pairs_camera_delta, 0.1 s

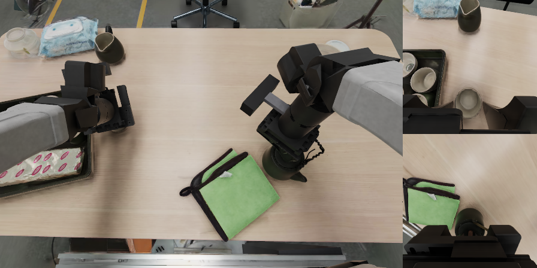R 206 46 492, -5 39 92, 66 -68 33, 29. L -236 -27 596, -14 -17 98, 97 -21 11, 73. Camera 548, -1 -43 -90

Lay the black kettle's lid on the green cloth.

R: position x=-1 y=-1 z=+5 rotation rx=+0.9 ry=+0.0 rz=+1.1 grip=-1 | L: position x=-2 y=-10 z=+5 rotation rx=+0.9 ry=+1.0 rz=+0.8
